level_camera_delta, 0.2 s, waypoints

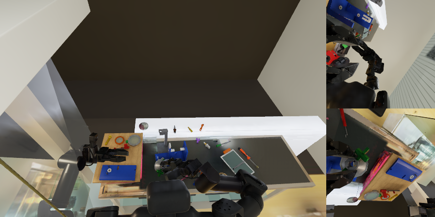R 20 989 428, -58 74 34, -34 -60 73, 32. L -201 875 439, 99 -5 -10, -11 -51 -86, 46. Camera 1179, 1 73 68, 100 -2 0

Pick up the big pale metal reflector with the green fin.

R503470499525499518468 L500498501500500500499
